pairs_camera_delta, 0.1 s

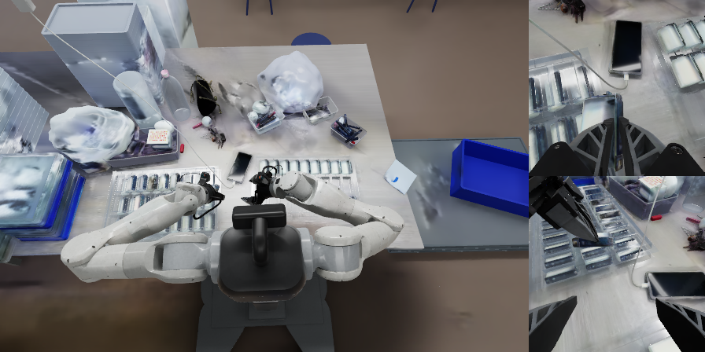R -62 57 1165, -71 8 70, 33 -85 42, 78. L -205 65 1188, 21 -4 98, 96 19 -19, 6. Camera 1232, -2 -46 -89

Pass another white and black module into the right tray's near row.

R: position x=-17 y=-2 z=+5 rotation rx=+0.2 ry=-0.3 rz=+0.1 grip=+1 | L: position x=+62 y=-7 z=-5 rotation rx=+0.3 ry=+2.9 rz=+1.9 grip=-6
